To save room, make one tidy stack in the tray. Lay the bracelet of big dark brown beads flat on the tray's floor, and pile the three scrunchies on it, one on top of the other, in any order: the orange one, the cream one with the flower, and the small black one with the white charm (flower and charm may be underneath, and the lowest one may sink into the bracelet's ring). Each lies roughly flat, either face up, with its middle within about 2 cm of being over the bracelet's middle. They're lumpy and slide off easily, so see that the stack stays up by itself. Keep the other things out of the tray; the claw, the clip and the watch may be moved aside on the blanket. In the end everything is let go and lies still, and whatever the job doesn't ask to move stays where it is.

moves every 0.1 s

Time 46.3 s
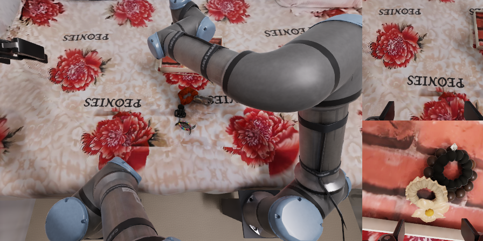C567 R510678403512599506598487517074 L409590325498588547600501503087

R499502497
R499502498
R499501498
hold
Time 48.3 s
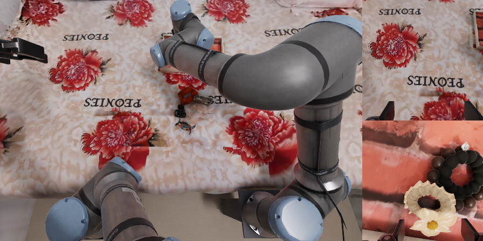C567 R511687404512599509597486521074 L409590325498588547600501503087

R502511500
R502509500
R502507500499500500492
R502505500499500500492
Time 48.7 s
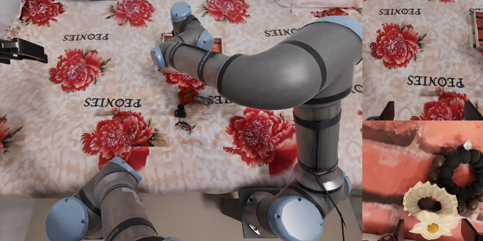C567 R511689404512599509597486521074 L409590325498588547600501503087

R501504500499500500460
R501504500499500500460
R501503500500500500460
R501503500500500499460
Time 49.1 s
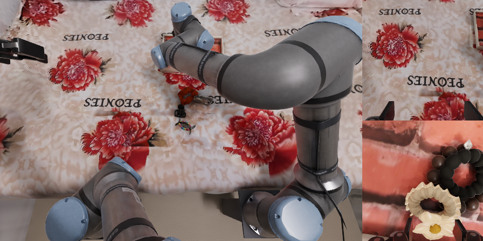C567 R511689404512599508597486521050 L409590325498588547600501503087

R501503500500500499460
R501503500500500499460
R500497500499500500460
R500491500499500500460
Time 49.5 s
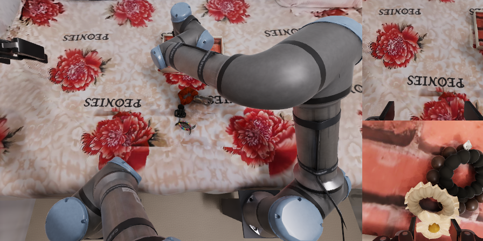C567 R511689404513599509597486521045 L409590325498588547600501503087

R502477502
R503464506
R507453514
R511448522
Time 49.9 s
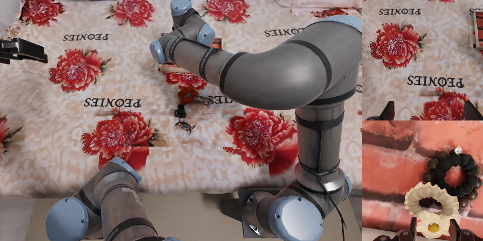C567 R512682406513599508597486521044 L409590325498588547600501503087

R509459519
R507471515
R505482509
R503490505
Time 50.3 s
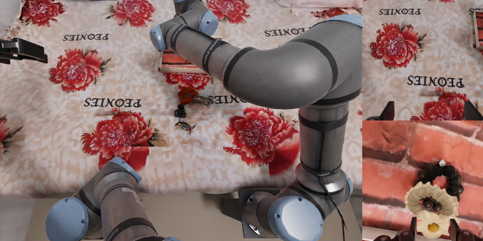C567 R514675409513599508597486521043 L409590325498588547600501503087

R502494503
R501496502
R500497501
R500498501
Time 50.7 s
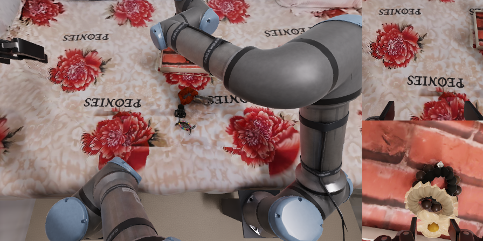C567 R514674410513599508597486521043 L409590325498588547600501503087

hold
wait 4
R500502500498502501490
R500505501493507506490
R501507503486514511490
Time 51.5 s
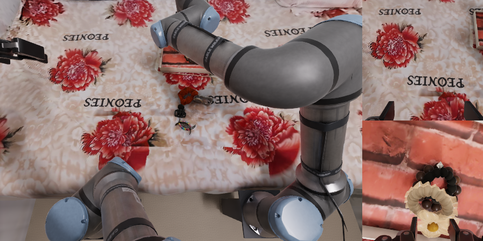C567 R514673410511599506597488520042 L409590325498588547600501503087

R502510505478522518490
R503507508472529523490
R505500511468534526490
R506493513467536527490
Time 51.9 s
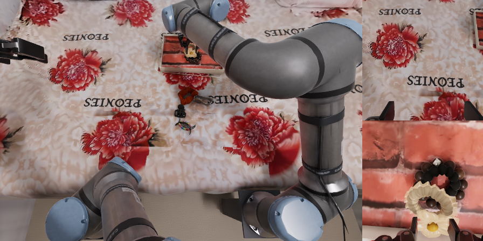C567 R514674412492599485600508499042 L409590325498588547600501503087

R507488514469534525490
R506488513475527520490
R505491509483519513490
R503495506490511508490
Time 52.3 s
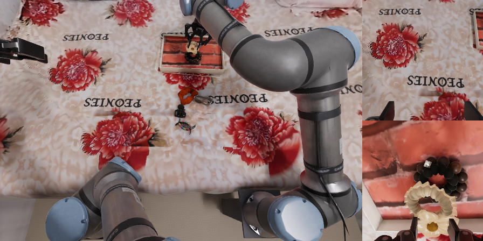C567 R516671415470590469594522472041 L409590325498588547600501503087

R502499503495506504490
R501501501497503502490
R500503500
R500503500
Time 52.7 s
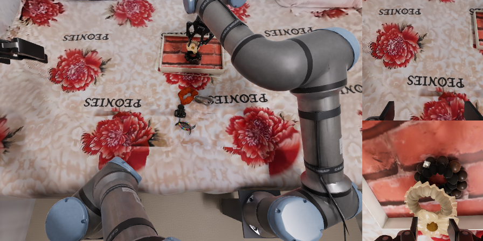C567 R516670415466588467592523468041 L409590325498588547600501503087

R500503500
R500503500
R500503500
R500504500
R500504500
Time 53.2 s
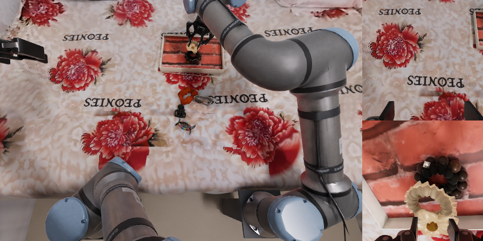C567 R516671416466588467592523468041 L409590325498588547600501503087

R500503499
hold
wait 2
R501507501502500500490
R502512503504500500490
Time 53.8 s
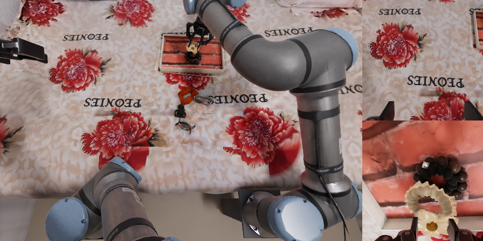C567 R516672415466588467592523468041 L409590325498588547600501503087

R503517504505500500490
R503515505506500500490
R503515504504500500490
R502515503503500500490
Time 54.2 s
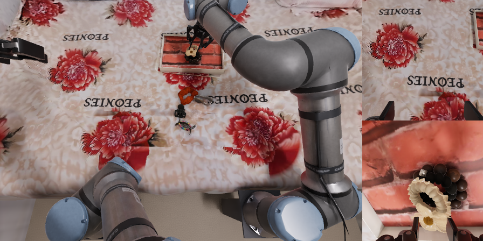C567 R517676416466589470592524469035 L409590325498588547600501503087

R501514502502500500461
R501514501501500500468
R501513501501500500479
R500500500500500500494
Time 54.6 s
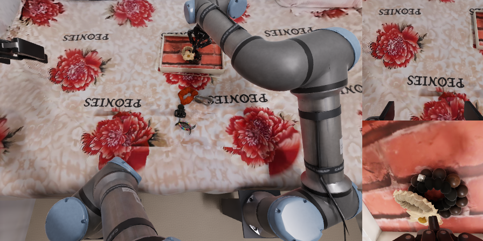C567 R517679417466590471592525469001 L409590325498588547600501503087

R500500500
R500498500
R500498500
hold
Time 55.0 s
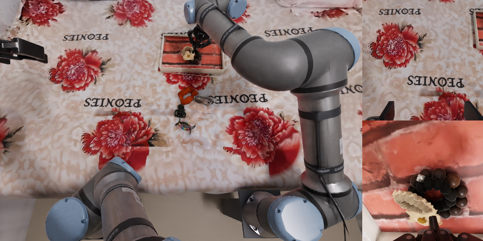C567 R517679417466589471592525469000 L409590325498588547600501503087

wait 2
R502492502
R504484504
R502483503505496495540
R499484502510492491540
R496486501514489486540
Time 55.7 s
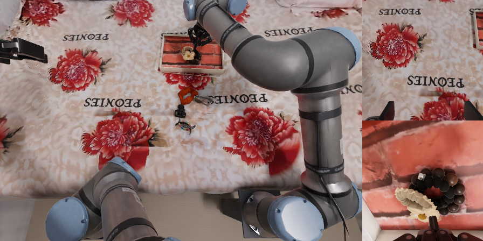C567 R517676417470591473593523472006 L409590325498588547600501503087

R492488500517486483540
R491492499519485482540
R491493499520484481540
R491495499520484481540
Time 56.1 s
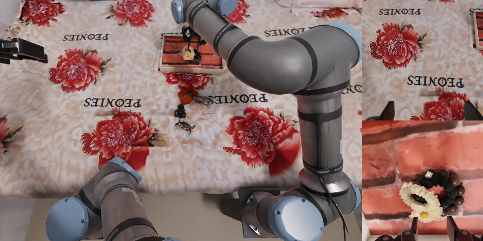C567 R516674417486598484598512486044 L409590325498588547600501503087

R491496499520484480540
R490498499520484480532
R491499499519485481519
R492499499515488485505
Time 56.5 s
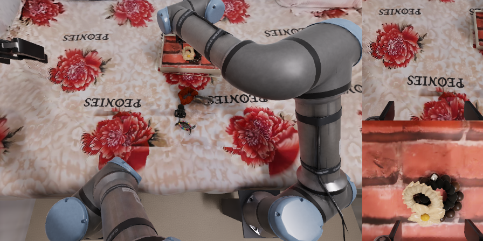C567 R513674417503600500600497500080 L409590325498588547600501503087

R493500499514489487500
R494500499513490488500
R494501499512490488500
R495500499510492490500
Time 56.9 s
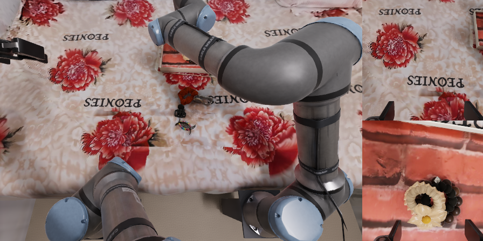C567 R512674417514598511599486507081 L409590325498588547600501503087

R495501499509493491500
R496501499508494492500
R496501499508494493500
R496501499507494493500
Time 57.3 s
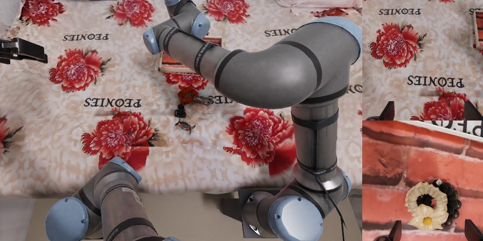C567 R511675416520596518597478511081 L409590325498588547600501503087

R496501499507494494500
R497501500506495494500
R497501500506495494500
R497501500505496495500
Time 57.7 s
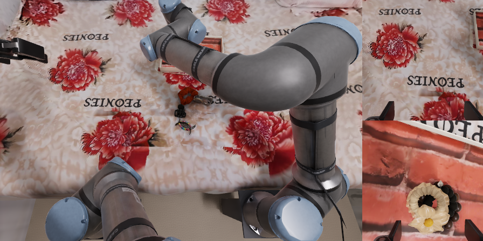C567 R510675416524594524595472514081 L409590325498588547600501503087

R497501500505496495500
R497501499505496495500
R497501499505496495500
R497501499505496495500
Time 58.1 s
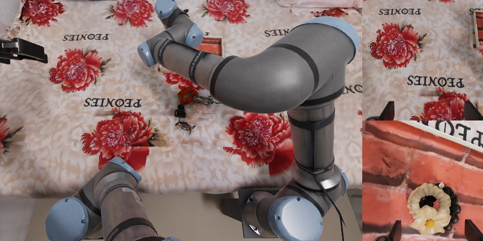C567 R510676416527592529593468516081 L409590325498588547600501503087

R497501500505496495500
R497501500505496495500
R498500500505496496500
R499500500503497497500
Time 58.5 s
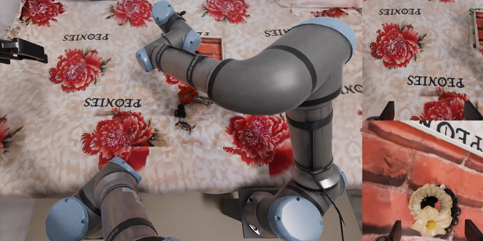C567 R509677416529590533591464518081 L409590325498588547600501503087

R499499500502498499500
hold
hold
hold
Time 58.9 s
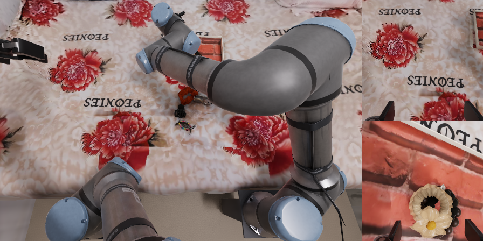C567 R509677416530589534591463518081 L409590325498588547600501503087

hold
R501503504500500498500
R502508508500500496500
R503512512500500495500
R503516514499500494500
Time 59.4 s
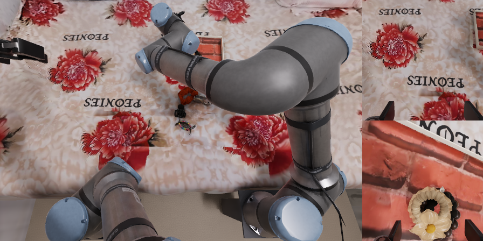C567 R509677418531588535590461518081 L409590325498588547600501503087

R505518513499500495500
R506519511499500496500
R507519509
R507518507
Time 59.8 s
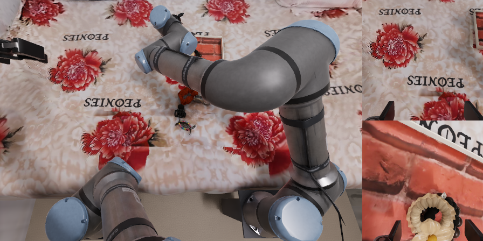C567 R510681420534588534589458519081 L409590325498588547600501503087

R506515506
R505512505
R504510504
R503508503
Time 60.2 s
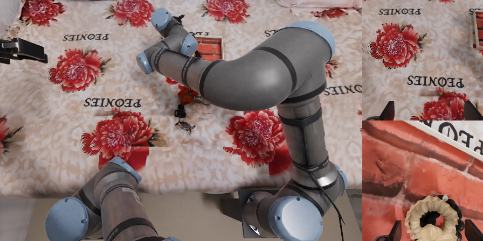C567 R511684421534587534589458519081 L409590325498588547600501503087

R502505502500500500492
R501504501500500500492
R501503501500500500466
R501503500500500500466
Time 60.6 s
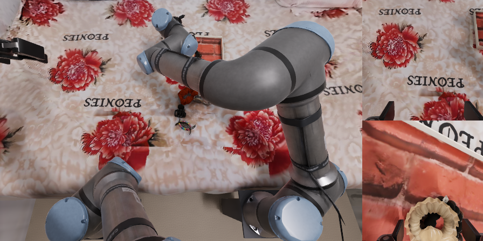C567 R511684422534587534589458519074 L409590325498588547600501503087

R502504500500500500471
R502504500500500500474
R501503500499500500486
R501503500499500500493
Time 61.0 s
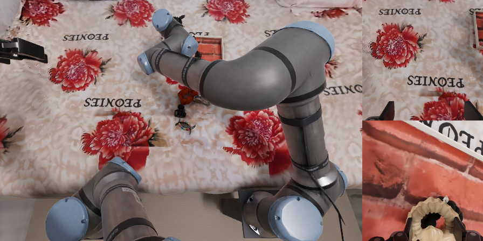C567 R511685422534587535589458519054 L409590325498588547600501503087

R501497500498500501493
R500492499496500502493
R503488500491500507490
R506484500486500512490
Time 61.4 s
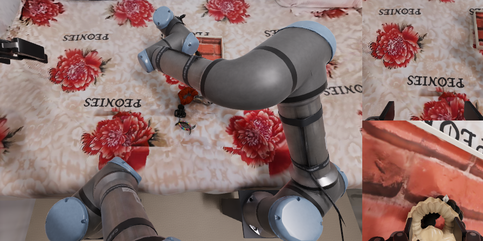C567 R511684422532589531590461520054 L409590325498588547600501503087

R511484501482500517490
R514486501479500520490
R516491501478500521490
R516496501477500521490
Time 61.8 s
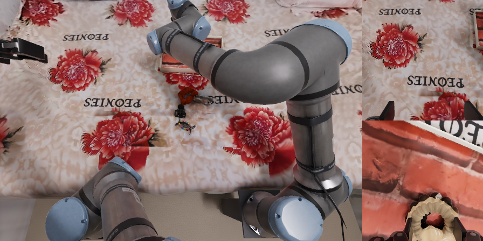C567 R514681422518597516594479525054 L409590325498588547600501503087

R514504501481500517490
R511510501485501513490
R507512500490501509490
R504513500494501505490
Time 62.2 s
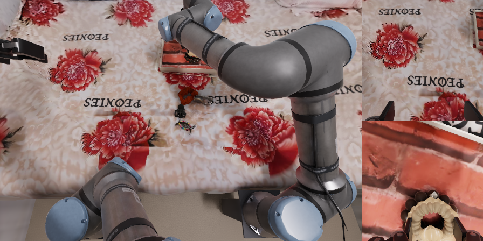C567 R517682422506600503596494527054 L409590325498588547600501503087

R502511500497500503490
R501509500
R501506500499500500525
R501504500500500500525
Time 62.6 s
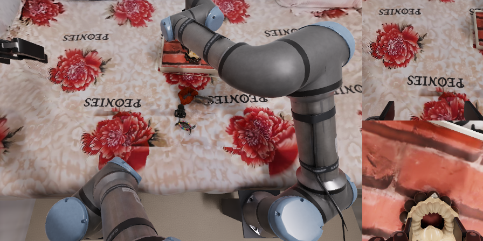C567 R517684422504600501596496527054 L409590325498588547600501503087

R501503500499500500525
R501502500500500500525
R501497500499500500518
R500491499
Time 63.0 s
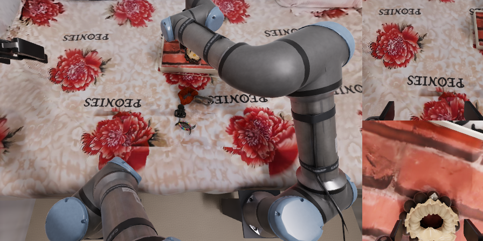C567 R517684422504600501596496527079 L409590325498588547600501503087

R499475499
R499459499
R498444500500500500508
R498434500500500500508
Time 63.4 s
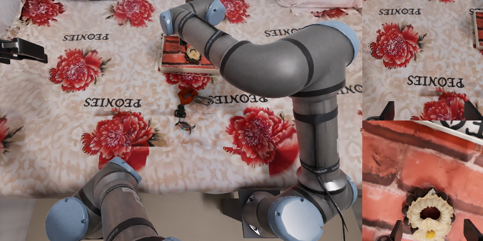C567 R517676422504600500596496527079 L409590325498588547600501503087

R499447500500500500508
R499462499500500500508
R499477499
R499487499
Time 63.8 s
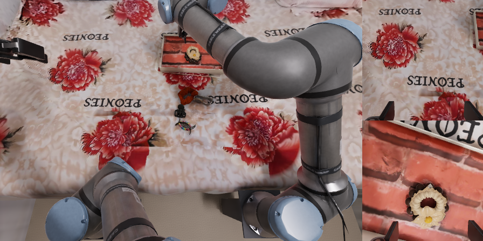C567 R517666422504600500596496527087 L409590325498588547600501503087

R499493500
R499496500
R500497500
R500498500
R500498500
R500498500
R500498500
R500498500
hold
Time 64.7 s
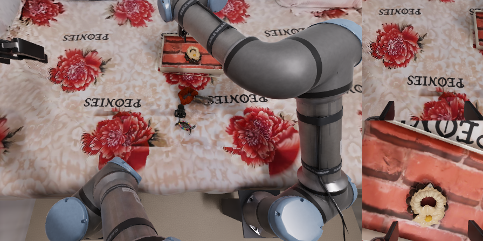C567 R517665422504600500596496527087 L409590325498588547600501503087

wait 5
R499500499
R497501496500496500500
R494502491501491500500
R491503484501485499500
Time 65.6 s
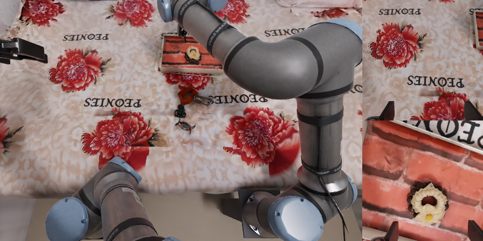C567 R516665421504600501595496530087 L409590325498588547600501503087

R488505477501478499500
R485506471501472499500
R483507464500466499500
R482508458500461498500
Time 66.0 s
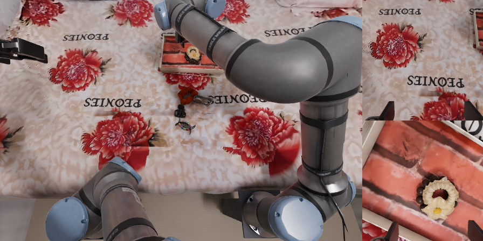C567 R513666415504600502587495549087 L409590325498588547600501503087

R482509451500457498500
R483511446500453497500
R484512441501450497500
R486513438501448497500
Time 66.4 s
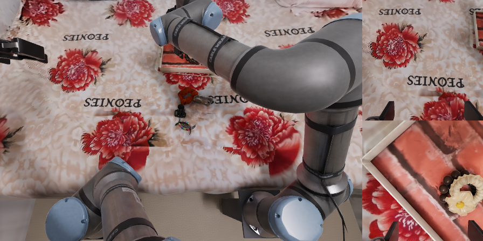C567 R509668402505600504562494578087 L409590325498588547600501503087

R489514435501447497500
R492515433500446497500
R496516432500447496500
R499516432500447496500
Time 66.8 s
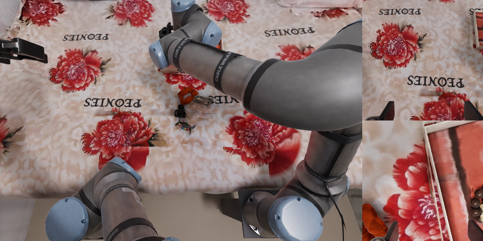C567 R506671386505600507522492597087 L409590325498588547600501503087

R502516433500449496500
R504516436501451496500
R506515440501455496500
R508515445501458496500
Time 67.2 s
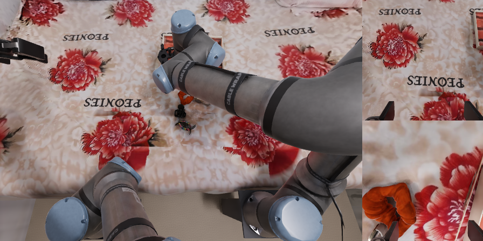C567 R507675371505599509482492598087 L409590325498588547600501503087

R509513451500463497500
R509512458500468497500
R508510467500475498500
R506507476500482498500
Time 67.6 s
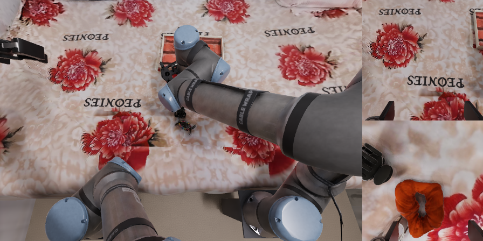C567 R509677360504599510455493589087 L409590325498588547600501503087

R504505485500488499500
R503503491500493499500
R502502495500496499500
R501502498
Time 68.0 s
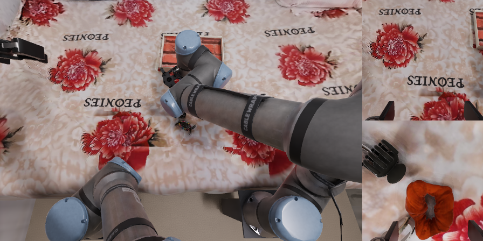C567 R510678358504599511449493586087 L409590325498588547600501503087

hold
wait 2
R498507498
R496512498
R494515497499499500500
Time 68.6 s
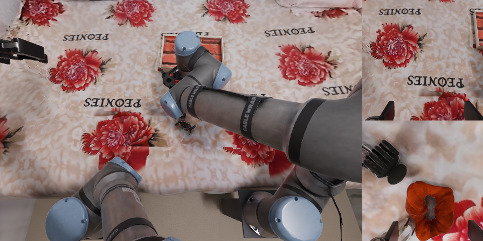C567 R509679357505599511448493585087 L409590325498588547600501503087

R494519498
R494522498499499501500
R495520498
R497519499
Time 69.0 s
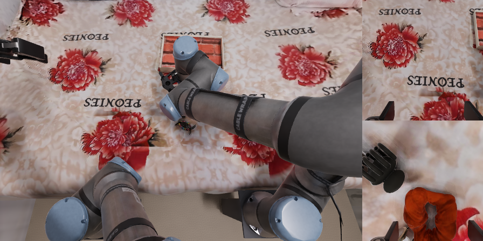C567 R508683357504599511447493585087 L409590325498588547600501503087

R498518500
R500517500
R500518501
R501518501
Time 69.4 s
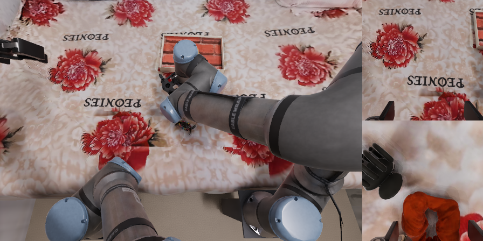C567 R508687357504599510447493585087 L409590325498588547600501503087

R501518501
R501516501
R501513501
R501510500500500500492
